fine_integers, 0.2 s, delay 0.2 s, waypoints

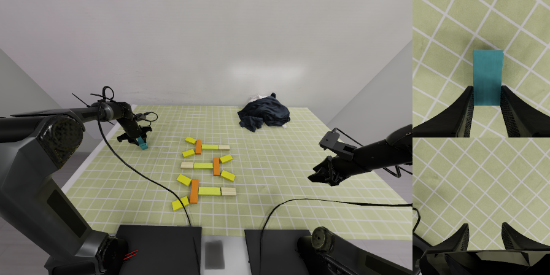R 200 -368 117, 18 16 -97, 64 -77 -1, 45. L 414 360 48, 15 9 -98, 51 -86 0, 28. Camera 16 28 504, 68 -1 -73, -1 -100 1
19980,-36840,11650,-28538,-10336,-3389,4527,41444,35953,4832,-29750,-8121,-2585,2828

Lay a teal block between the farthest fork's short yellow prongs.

19983,-36878,11669,-28537,-10333,-3394,4594,41453,32063,6754,-30701,-3431,-2011,0
